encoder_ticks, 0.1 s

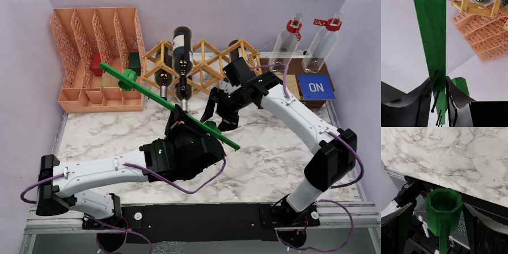R joints 32 95 90 -60 -24 51, 255 -27 201, 9 55 -83, -19 -81 -55, 63. L joints -79 76 73 -44 -68 80, 225 73 328, 96 -4 -27, -19 60 -78, 16. Camera -170 42 941, 49 -1 -87, -1 -100 0
2412,3132,3073,1364,1778,2631,63,1146,2918,2879,1548,1272,2961,16

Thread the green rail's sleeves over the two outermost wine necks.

2391,3107,3107,1302,1782,2614,72,1146,2918,2879,1549,1272,2961,0
